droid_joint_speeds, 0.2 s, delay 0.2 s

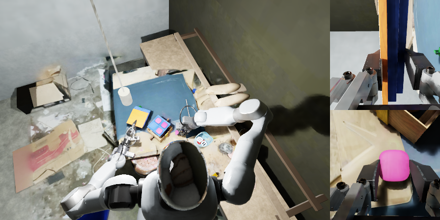R joints 35 61 -113 91 67 -8 -17, 454 -49 63, 8 45 -89, 100 -4 7, 38. L joints 67 -38 8 -89 48 3 -38, 506 247 147, 93 -37 5, 4 -2 -100, 27. Camera -86 40 1342, 50 0 -87, -3 -100 -2

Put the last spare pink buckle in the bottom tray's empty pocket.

[0.45, -0.12, 0.13, 0.37, 0.31, -0.37, -0.03, 1.00, 0.00, 0.00, 0.00, 0.00, 0.00, 0.00, 0.00, 1.00]
